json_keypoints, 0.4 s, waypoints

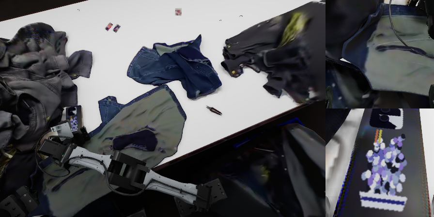R 469 283 17, 80 1 -60, 3 -100 2, 98. L 189 378 250, 39 13 -91, 35 -94 1, 98. Camera 77 -30 826, 40 -15 -90, -35 -94 0
{"right": {"points": [373.4, 281.4, 89.8, 467.4, 341.6, 16.1, 470.5, 223.5, 18.4]}, "left": {"points": [142.1, 362.4, 359.7, 209.1, 322.8, 250.9, 168.1, 433.6, 249.4]}}

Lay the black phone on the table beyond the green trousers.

{"right": {"points": [373.4, 281.2, 89.8, 468.1, 320.8, 16.6, 470.2, 244.2, 18.1]}, "left": {"points": [142.3, 362.3, 359.9, 209.3, 322.7, 251.1, 168.3, 433.5, 249.7]}}
